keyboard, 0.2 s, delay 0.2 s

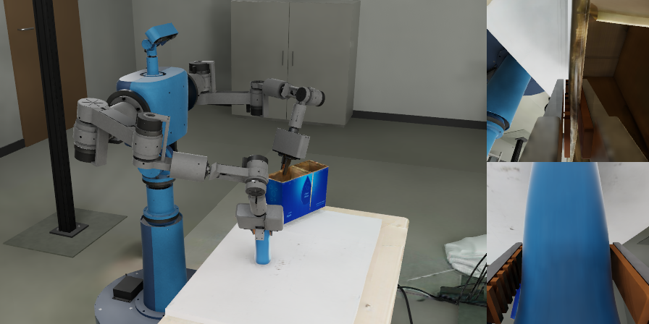R 60 800 1550, 9 77 63, -99 0 14, 48. L 151 735 1913, -23 95 -20, 67 1 -74, 4. Camera 908, 0 34 94, 100 0 0

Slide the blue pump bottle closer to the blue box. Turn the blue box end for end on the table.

R> x6 L> d1 s19 q16 x4
